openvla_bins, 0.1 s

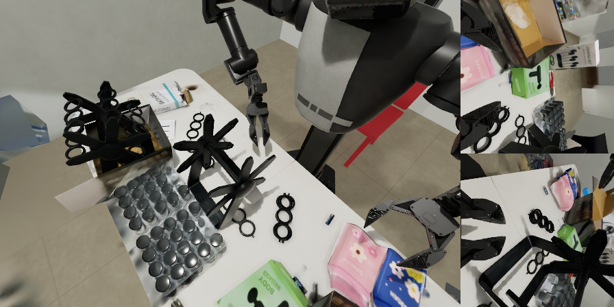R 125 -40 849, 12 99 1, -99 12 -4, 23. L 366 234 516, -73 64 25, -45 -72 53, 92. Camera 786, 0 -57 -82

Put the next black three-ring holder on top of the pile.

126 128 129 128 128 128 67 128 128 128 128 128 128 255
